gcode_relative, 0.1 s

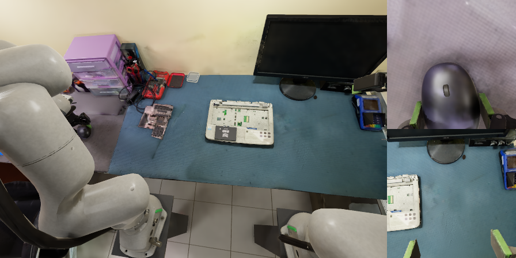R 344 -358 387, 46 0 -89, 0 -100 0, 88. L 357 749 16, 0 0 -100, 56 -83 0, 68. Camera 0 10 802, 44 16 -88, 12 -99 -12

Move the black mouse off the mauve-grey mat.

T2 G91 G1 X-0.1 Y0.8 Z5.7 A-0.1 B0.0 C-1.0 S28.3
